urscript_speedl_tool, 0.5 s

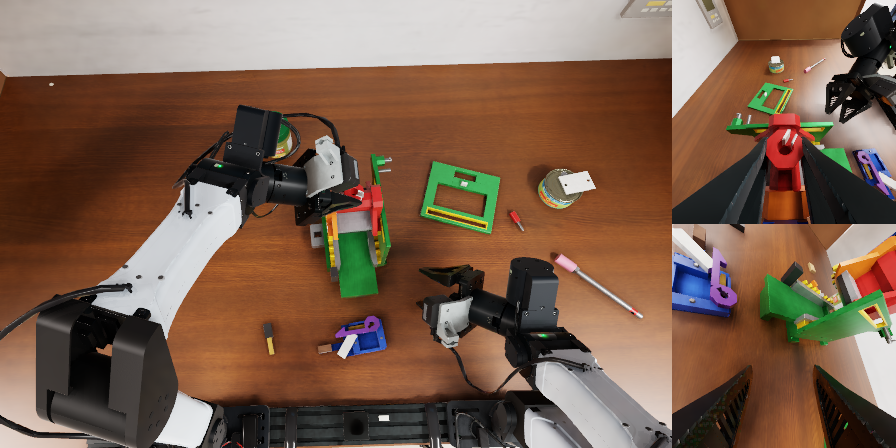R 154 727 160, -73 53 44, 3 -62 79, 61. L 23 597 283, 86 51 11, 11 4 -99, 30. Camera 785, -1 93 36, 100 1 0

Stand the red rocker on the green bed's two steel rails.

speedl(in_tool([0.000, 0.000, 0.000, 0.00, 0.00, 0.00]), a=5) # right
rq_move(92) # right
speedl(in_tool([-0.009, 0.000, 0.005, 0.00, 0.01, 0.00]), a=5) # left
rq_move(255) # left
